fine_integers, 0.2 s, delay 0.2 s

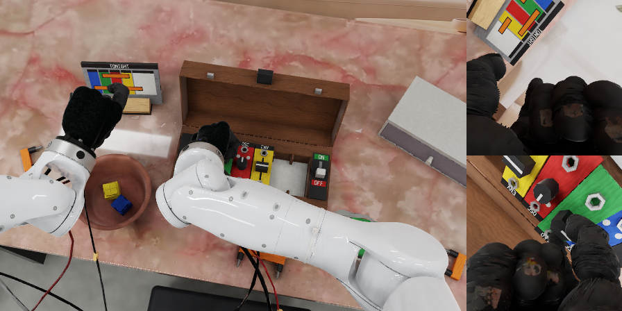R 435 59 85, 1 0 -100, -100 1 -1, 16, tips 17 -130 195, 10 -161 195, 8 -122 129, 21 -120 123, 31 -118 111. L 468 281 186, 54 -3 -84, 84 -4 55, 42, tips -14 116 191, -13 173 194, -1 122 126, 9 123 120, 18 125 101. Camera 85 -24 957, 38 6 -93, 15 -99 0
43498,5910,8550,-22047,22276,-62,1593,1670,-13048,19546,1034,-16130,19456,825,-12166,12940,2132,-12026,12327,3148,-11772,11102,46836,28092,18571,19378,18382,5450,4195,-1402,11583,19096,-1346,17313,19425,-87,12200,12563,877,12304,11985,1781,12482,10053

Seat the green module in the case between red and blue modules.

43387,5883,7223,-22008,22341,59,748,1661,-13050,19545,1022,-16157,19472,824,-12166,12939,2120,-12027,12310,3147,-11772,11101,46847,28076,18591,19369,18394,5436,4075,-1402,11577,19098,-1348,17316,19427,-89,12201,12560,876,12305,11983,1777,12485,10047
